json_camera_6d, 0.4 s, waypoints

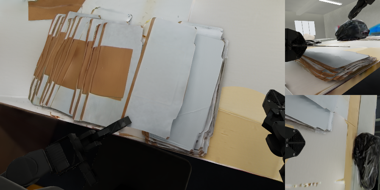R 324 3 479, 18 -64 75, 98 5 -18, 0. L -51 86 639, 88 -46 12, -2 22 98, 2. Camera 719, -16 -23 -96
{"right": {"position": [0.324, 0.003, 0.479], "rotation": [-0.078, -0.767, -0.636, 0.981, 0.053, -0.185], "gripper": 0.000}, "left": {"position": [-0.051, 0.086, 0.639], "rotation": [0.475, 0.860, -0.187, -0.015, 0.220, 0.975], "gripper": 0.002}}

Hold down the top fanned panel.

{"right": {"position": [0.325, 0.003, 0.479], "rotation": [-0.079, -0.768, -0.636, 0.981, 0.052, -0.184], "gripper": 0.000}, "left": {"position": [-0.003, 0.094, 0.634], "rotation": [0.454, 0.872, -0.182, -0.016, 0.212, 0.977], "gripper": 0.000}}
